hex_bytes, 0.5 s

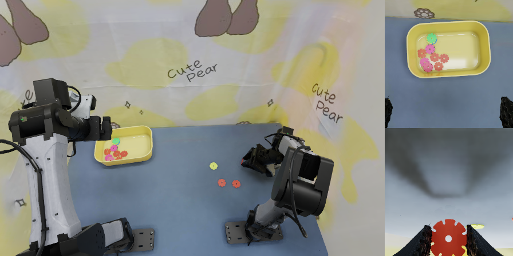R 219 800 364, -53 82 20, -36 -1 -93, 32. L -302 529 344, -3 87 48, 100 -1 7, 94. Camera 841, 0 83 56, 100 0 0

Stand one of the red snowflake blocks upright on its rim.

84583185F7A27FF840B55800800800800800800000
